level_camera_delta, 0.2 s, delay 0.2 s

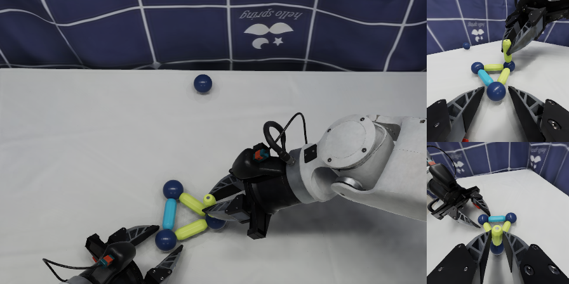R 2 751 301, -77 64 1, 9 10 99, 18. L -78 797 255, 59 47 65, 74 0 -67, 47. Camera 815, 0 88 48, 100 0 0

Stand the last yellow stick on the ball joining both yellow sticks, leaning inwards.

R500500500500500500486 L484487483500510505480
